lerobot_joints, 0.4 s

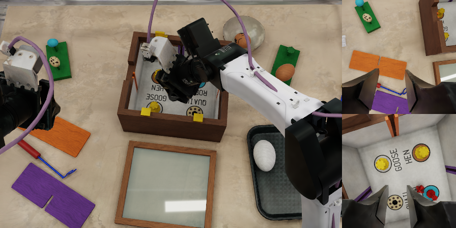R joints 32 119 94 -33 -22 -29, 399 -8 85, 22 57 -79, 92 -39 -2, 34. L joints -2 62 54 -33 10 9, 309 272 202, 74 -19 -64, -26 -97 -1, 48. Camera 0 2 855, 40 0 -92, -1 -100 0
{"right_j1.pos": 31.9, "right_j2.pos": 118.9, "right_j3.pos": 94.1, "right_j4.pos": -33.3, "right_j5.pos": -21.6, "right_j6.pos": -29.4, "right_grip.pos": 37, "left_j1.pos": -1.9, "left_j2.pos": 61.9, "left_j3.pos": 54.4, "left_j4.pos": -32.8, "left_j5.pos": 10.0, "left_j6.pos": 9.0, "left_grip.pos": 53}

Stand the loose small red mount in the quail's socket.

{"right_j1.pos": 33.3, "right_j2.pos": 115.6, "right_j3.pos": 91.5, "right_j4.pos": -29.8, "right_j5.pos": -4.5, "right_j6.pos": -13.5, "right_grip.pos": 38, "left_j1.pos": -1.9, "left_j2.pos": 61.9, "left_j3.pos": 54.4, "left_j4.pos": -32.8, "left_j5.pos": 10.0, "left_j6.pos": 9.0, "left_grip.pos": 53}
